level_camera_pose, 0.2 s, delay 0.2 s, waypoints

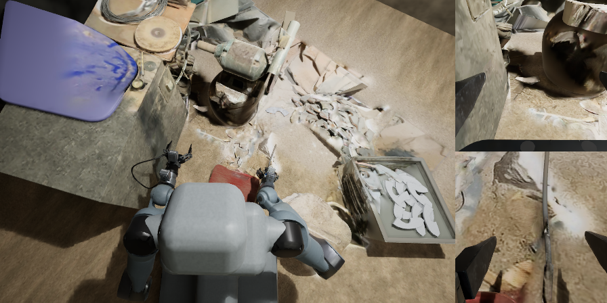R 233 1320 289, 17 77 62, 96 1 -27, 85. L -246 1060 379, 17 27 95, 98 0 -17, 101. Camera 1421, -1 96 30, 100 1 0
R558830322517577562596501473085 L438765345517527595598500483101

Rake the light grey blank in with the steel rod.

R559835321518578560596500471085
